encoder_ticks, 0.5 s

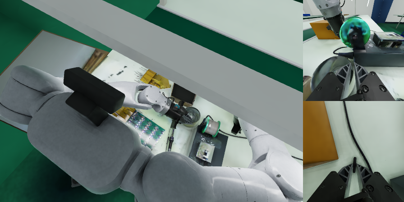R joints -27 -35 2 -76 162 -34 -76, 412 -408 13, -7 -32 -94, -99 13 3, 7. L joints 66 -67 -23 -98 -24 25 -16, 302 -192 56, 18 -86 -49, -98 -21 0, 7. Camera 3 -156 820, 35 22 -91, 53 -85 0
1743,1655,2067,1181,3888,1665,1183,7,2794,1289,1791,927,1777,2332,1868,7

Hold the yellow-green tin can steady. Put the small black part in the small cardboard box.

1769,1696,2076,1106,3886,1691,1176,0,2799,1317,1784,899,1770,2336,1864,0
